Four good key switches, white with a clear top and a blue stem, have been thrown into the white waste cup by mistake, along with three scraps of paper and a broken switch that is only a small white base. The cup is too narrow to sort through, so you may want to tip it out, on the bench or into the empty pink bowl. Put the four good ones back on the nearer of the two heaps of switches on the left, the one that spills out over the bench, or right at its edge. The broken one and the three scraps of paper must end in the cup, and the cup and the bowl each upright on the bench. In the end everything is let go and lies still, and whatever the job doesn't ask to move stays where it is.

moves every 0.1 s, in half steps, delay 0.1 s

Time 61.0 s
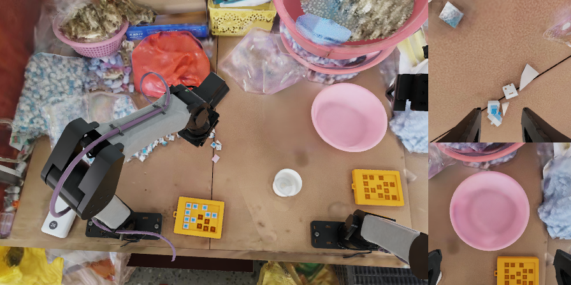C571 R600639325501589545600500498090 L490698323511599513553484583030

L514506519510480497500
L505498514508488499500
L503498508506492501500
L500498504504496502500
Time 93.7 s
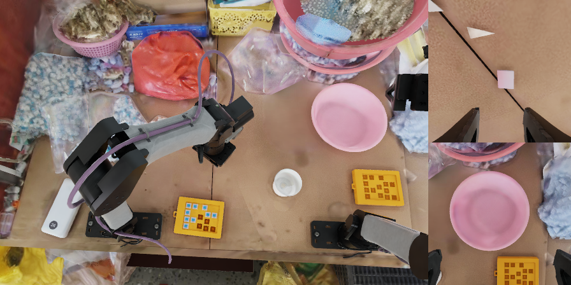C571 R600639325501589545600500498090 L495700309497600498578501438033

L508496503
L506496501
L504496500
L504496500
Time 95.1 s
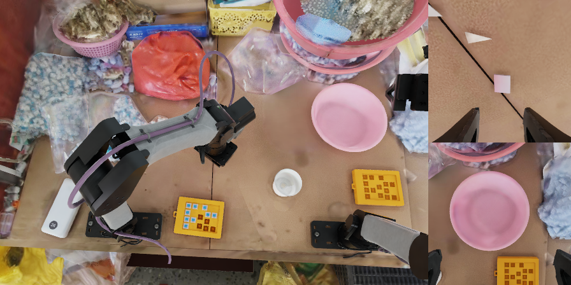C571 R600639325501589545600500498090 L495700309497600499579501439033

L504516506
L507534509
L505546508
L500552504
L500544504
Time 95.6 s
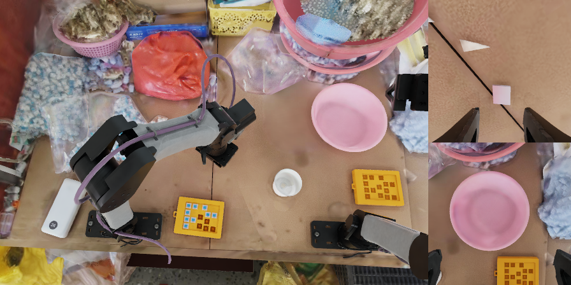C571 R600639325501589545600500498090 L496706309497600498579501439033

L505538508
L505532508
L503528506
L500522504
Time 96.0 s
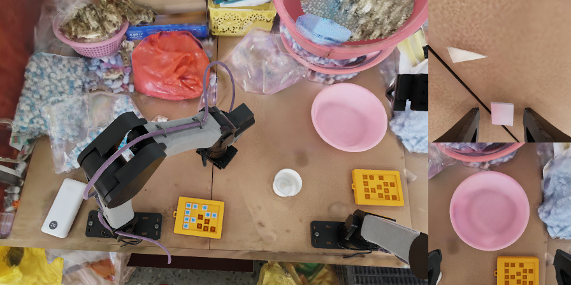C571 R600639325501589545600500498090 L496710309497600499579501439033

L496522502
L496522502
L496522502
L496522502500500500495
L496522502500500500495
L496522502500500502494
L496522500500500502494
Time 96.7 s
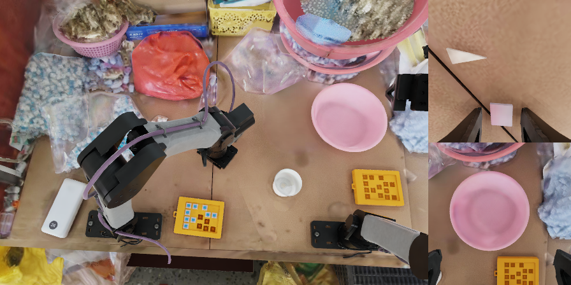C571 R600639325501589545600500498090 L497710310498600499579501439027

L496522500500500502494
L494522501500500502494
L494522499498500502494
L494522499498500502494
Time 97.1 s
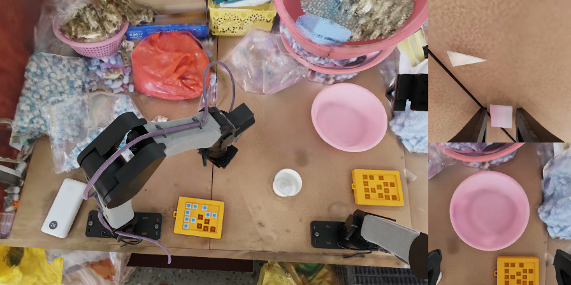C571 R600639325501589545600500498090 L497710310499600499579501439019

L492522499498500504494
L492522497498500504494
L492522497498500504495
L492522497498500504495
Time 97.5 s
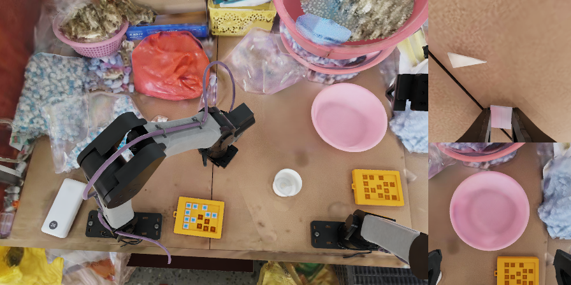C571 R600639325501589545600500498090 L497710310499600500579501439015

L492522497498500504495
L492496497498500504507
L492470497
L494430499
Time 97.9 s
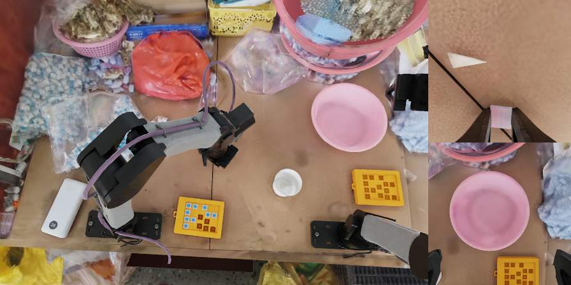C571 R600639325501589545600500498090 L497710310498600499579501439015

L496390500
L500372504
L496374500
L485420493
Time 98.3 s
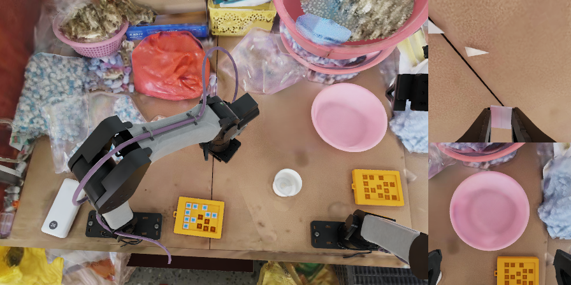C571 R600639325501589545600500498090 L499694311500600501579500439015

L481458488497500506500
L481482490497500506500
L490484495
L494484499
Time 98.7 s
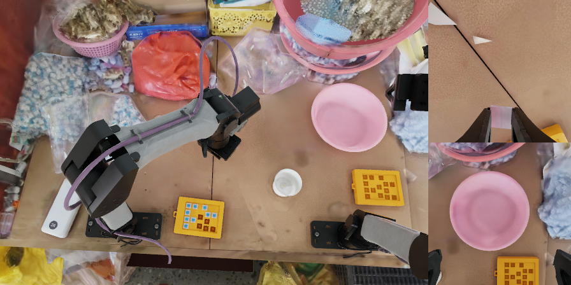C571 R600639325501589545600500498090 L497691310497600498579501439015

L496484500
L498484502
L498484502
L498484502
L498484502
L498484502
L498484502
L500484502
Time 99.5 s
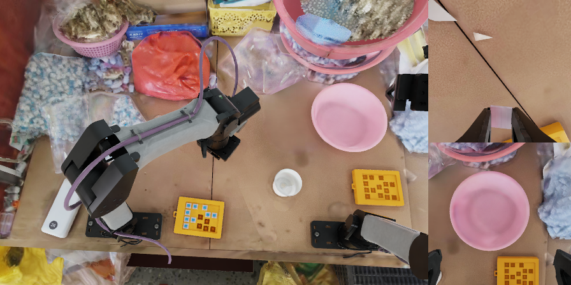C571 R600639325501589545600500498090 L496691310496600498579502439015

L500484504
L502488504
L502492504
L502494504
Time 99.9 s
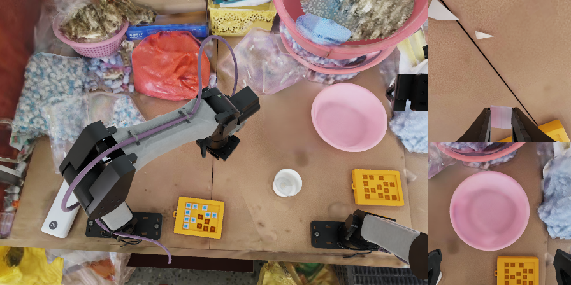C571 R600639325501589545600500498090 L496690310497600499579502439015

L502494504
L502494504
L502494504
L502494504
L502496502
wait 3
L527494490500492498500
L554488477500484500500
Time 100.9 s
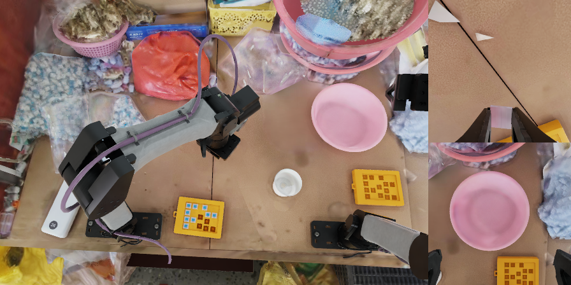C571 R600639325501589545600500498090 L497689310497600499580502440015

L601484455500472500500
L627494439496460502500
L640510428493448507500
L640518426491440509500
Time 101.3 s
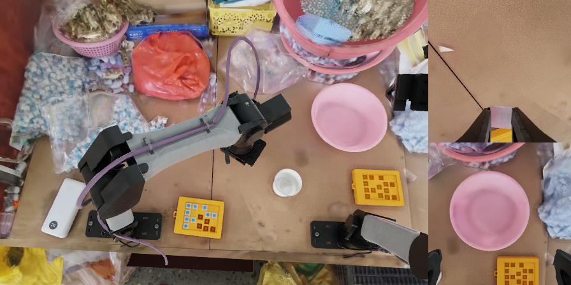C571 R600639325501589545600500498090 L518683302502600502586499449015

L630520429493438511500
L619522434493438511500
L582526447493448513500
L551532460493458515500
